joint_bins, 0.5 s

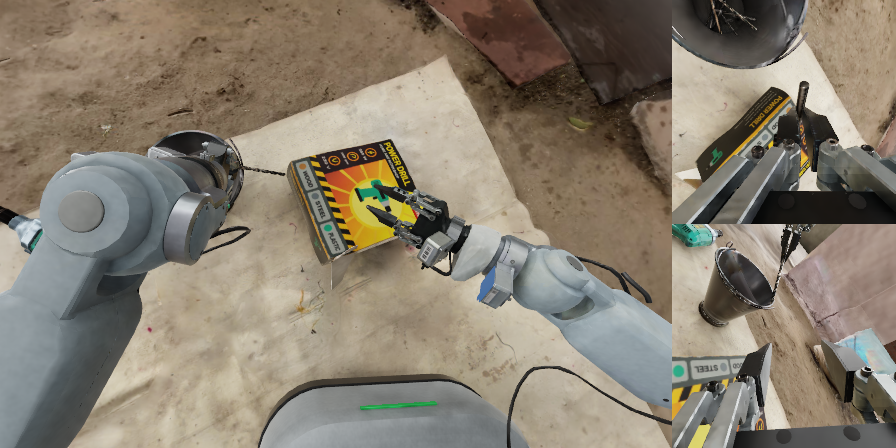R joints -50 49 -20 107 -21 5 -11, 433 68 361, 51 83 -25, 60 -14 79, 45. L joints 51 -34 -14 -113 -143 -14 -71, 490 313 351, 48 -7 -88, 85 -21 48, 6. Camera 298 201 852, 18 -12 -98, -2 -99 12

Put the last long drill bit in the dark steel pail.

115 106 135 139 134 136 136 133 105 143 149 152 134 159 123 0
